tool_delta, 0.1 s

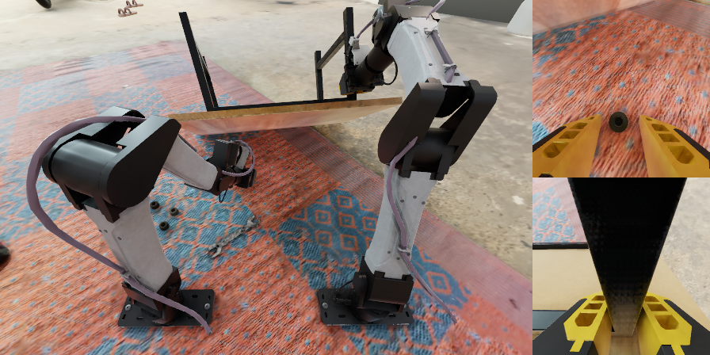R 257 296 615, -9 81 58, 99 0 14, 21. L -77 528 484, 25 66 71, 94 -1 -33, 47. Camera 546, 0 75 66, 100 0 0

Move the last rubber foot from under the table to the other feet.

R500500500500500500479 L504499506501501499501
